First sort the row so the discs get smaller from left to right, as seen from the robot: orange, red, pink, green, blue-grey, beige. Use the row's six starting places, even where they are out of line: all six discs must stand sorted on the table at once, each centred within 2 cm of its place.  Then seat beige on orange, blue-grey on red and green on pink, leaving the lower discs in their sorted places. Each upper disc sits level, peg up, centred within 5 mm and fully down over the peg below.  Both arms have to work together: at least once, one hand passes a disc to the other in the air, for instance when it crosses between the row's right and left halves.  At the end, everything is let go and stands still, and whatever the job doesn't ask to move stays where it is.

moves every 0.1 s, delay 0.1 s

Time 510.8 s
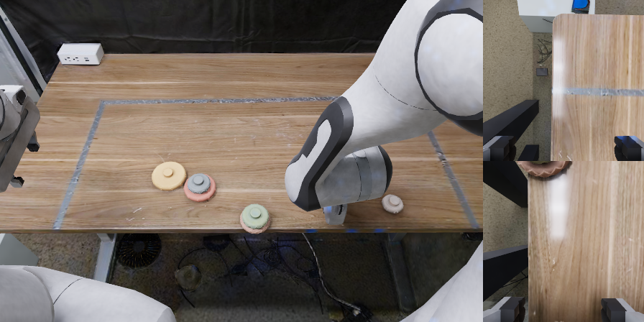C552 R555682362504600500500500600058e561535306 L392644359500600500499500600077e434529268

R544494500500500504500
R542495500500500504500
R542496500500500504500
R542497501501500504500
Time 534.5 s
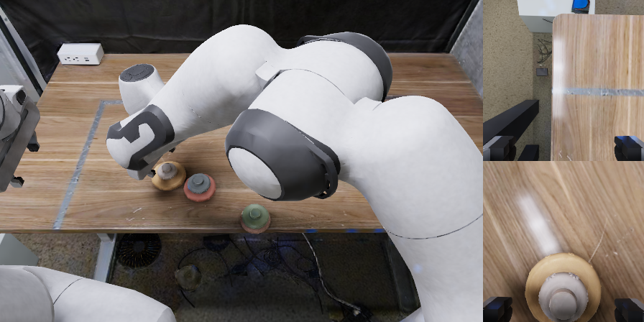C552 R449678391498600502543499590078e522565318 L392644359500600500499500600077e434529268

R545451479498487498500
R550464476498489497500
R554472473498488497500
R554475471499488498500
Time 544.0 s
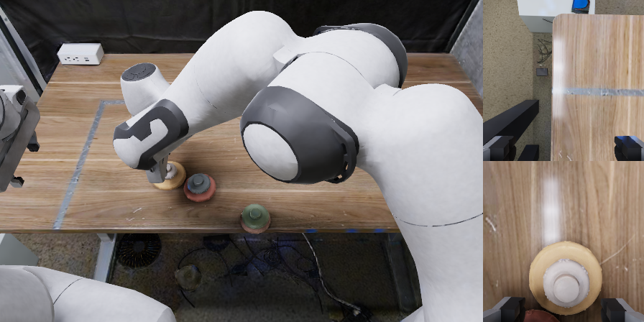C552 R453682388501600500500500600058e525566321 L392644359500600500499500600077e434529268

R497514503
R496513504
R495512505
R495512505
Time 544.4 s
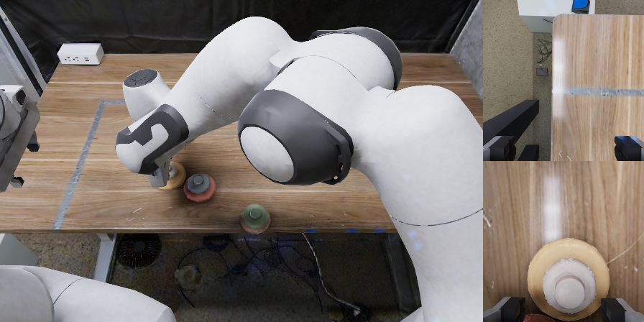C552 R453685388502600499500501600058e524567322 L392644359500600500499500600077e434529268

R495513505
R495511505
R495509505
R495506505
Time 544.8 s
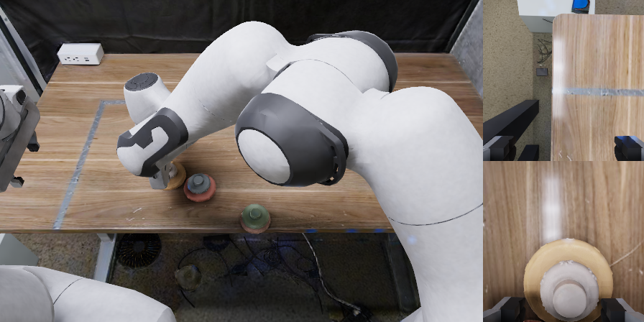C552 R453687388502600499500501600058e524569322 L392644359500600500499500600077e434529268

R496504505
R496503505
R496503504
R497504504
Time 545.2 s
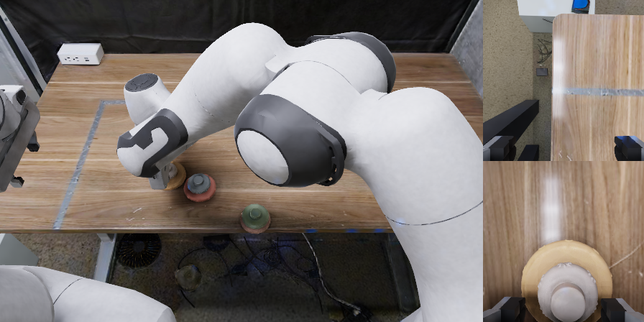C552 R453687388501600500500500600058e523569323 L392644359500600500499500600077e434529268

R498504503
R499503502
hold
hold
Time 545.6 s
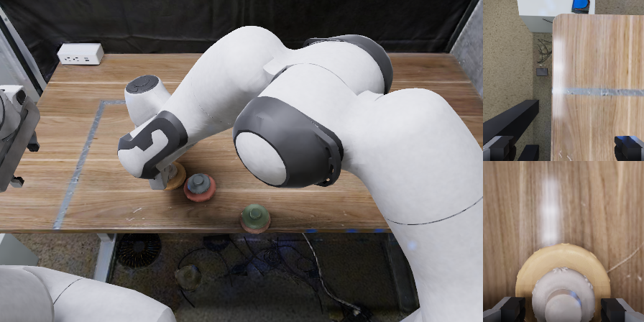C552 R452689389500600501500499600058e523570323 L392644359500600500499500600077e434529268

hold
R500498499
R500498498
R500499498
R500499498
R501499498
R501499499
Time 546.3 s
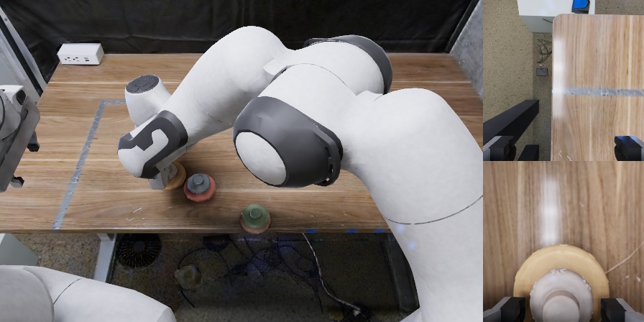C552 R452689390500600501500499600058e523570323 L392644359500600500499500600077e434529268

R501499499
R501499499
R501499499
R501499499
R501499499
R501499499
R501499499
R501499499
R501498499
R501498499
R501498499500499500460
R501498499500499500460
R501498500500499500460
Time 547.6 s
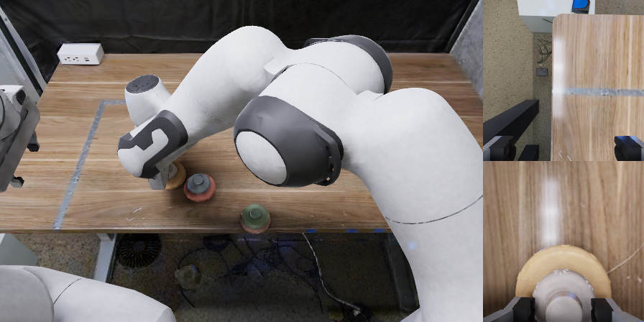C552 R451688389500600500500500600035e523570323 L392644359500600500499500600077e434529268

R503501500500500499475
R503501500500500499475
R502500500500500500475
hold
R501499500
R502499499
R502499497
R503499495
R504499493
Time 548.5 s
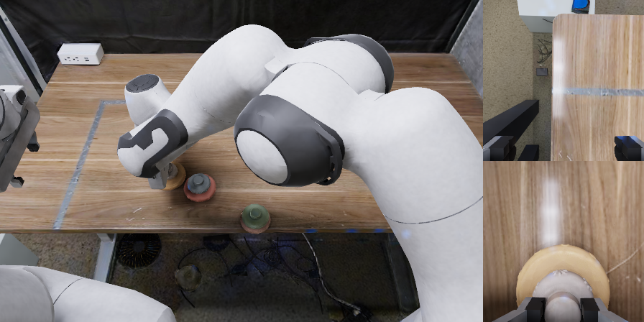C552 R452688389500600500500500600026e523570323 L392644359500600500499500600077e434529268

R504499492
R503499491
R502499493
R500499494
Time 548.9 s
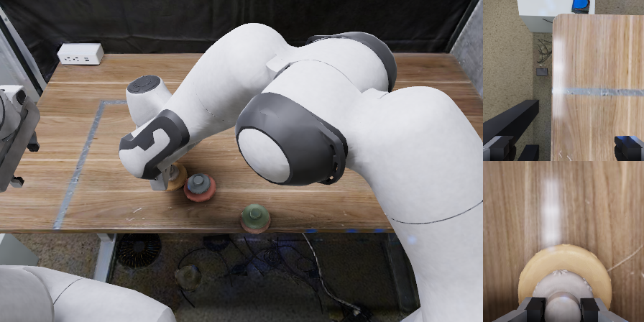C552 R453688388500600500500500600026e524569323 L392644359500600500499500600077e434529268

R499500496
R499501496
R499502496
R499504496
R499504496
R499504496
R499504496
R499504496
R499503497
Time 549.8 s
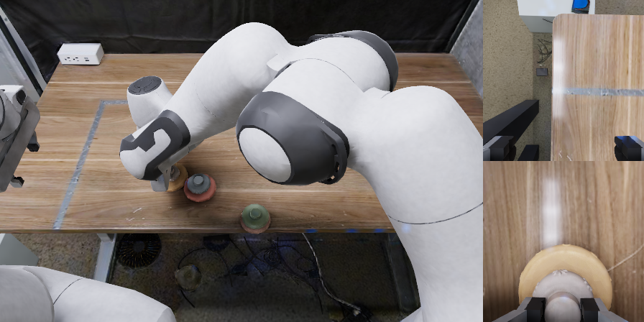C552 R453688388500600500499500600026e524568323 L392644359500600500499500600077e434529268

R499503497
R499503497
R499503497
R499502497
R499500497
R499500497500500499519
R499500497500500499519
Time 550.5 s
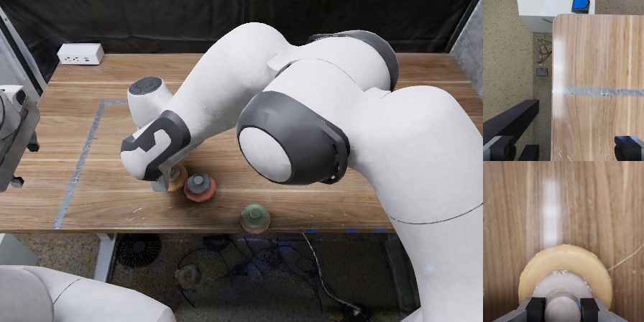C552 R453688388500600500499500600026e524568323 L392644359500600500499500600077e434529268

R499500497500500499518
R498499498
R498499499
R498499499
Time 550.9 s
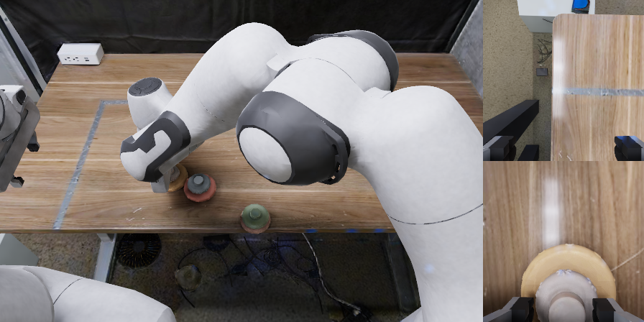C552 R453688387500600500499500600044e524568323 L392644359500600500499500600077e434529268

R498499499
R498499499
R498499499
R498491500500500500535
R499482500500500500535
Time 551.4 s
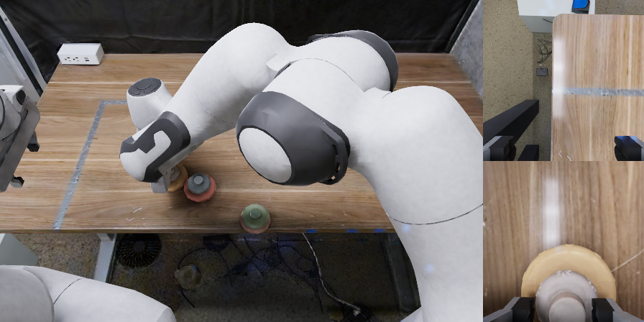C552 R453688386500600500499500600050e524568322 L392644359500600500499500600077e434529268

R500471502500501500522
R502461504
R512446501
R521436497
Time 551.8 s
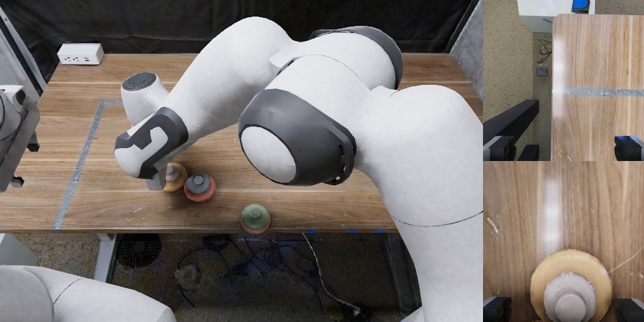C552 R451683386500600500499500600079e525565321 L392644359500600500499500600077e434529268

R535443492
R545453488
R551464486
R541478489
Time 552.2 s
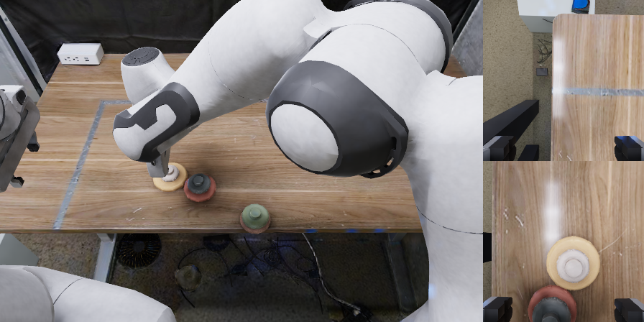C552 R458668383500600500500500600078e532554316 L392644359500600500499500600077e434529268

R540481490
R540481490
R543479490
R535482494501498502500
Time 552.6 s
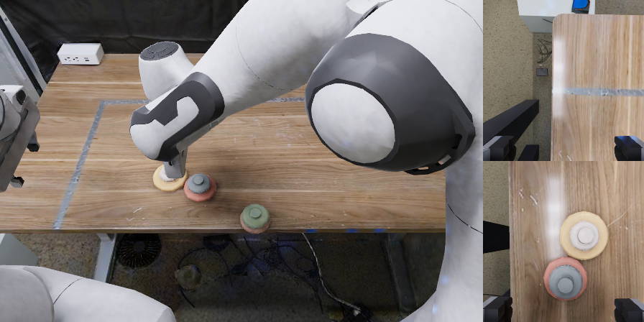C552 R469663378502600499501501600078e539546311 L392644359500600500499500600077e434529268

R537479493502498502500
R538478492502498502500
R540477491502498502500
R534480493502498502500
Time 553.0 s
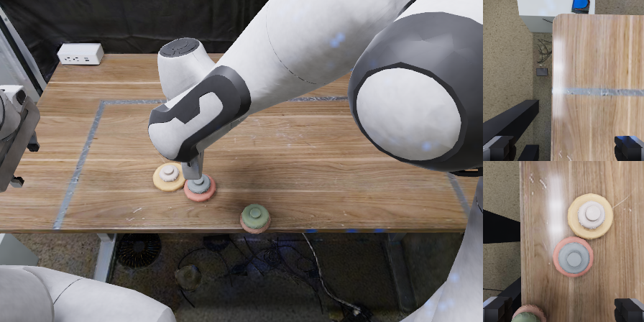C552 R480658374502600498501502600078e546539306 L392644359500600500499500600077e434529268

R532480495502498502500
R528482497502498502500
R525485498502498502500
R522486500502498502500
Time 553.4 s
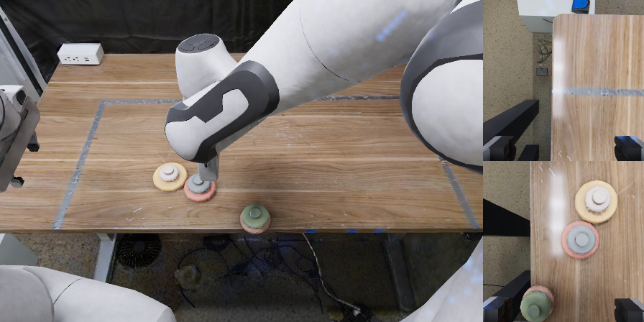C552 R488654370502600498501502600078e552535301 L392644359500600500499500600077e434529268

R519488501502498502500
R516489502502499502500
R514489503502499502500
R513490504502499502500
